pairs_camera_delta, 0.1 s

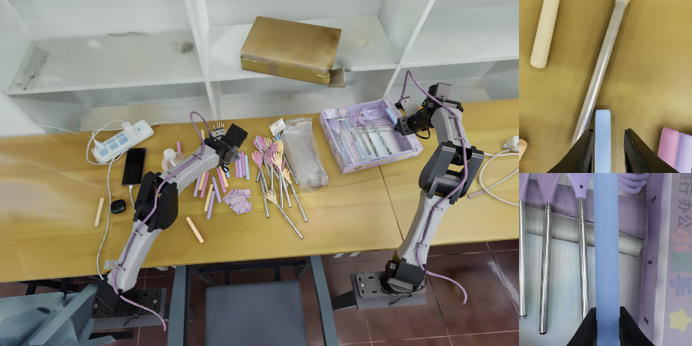R 523 -169 1070, -14 5 99, 95 -28 15, 11. L -142 -71 1101, -18 -7 98, 94 -30 15, 20. Camera 974, -2 -47 -88

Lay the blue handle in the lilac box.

R: position x=+0 y=+0 z=+0 rotation rx=+0.0 ry=-0.1 rz=+0.0 grip=-11 | L: position x=+1 y=+0 z=+1 rotation rx=+0.2 ry=+0.3 rz=-0.2 grip=-1
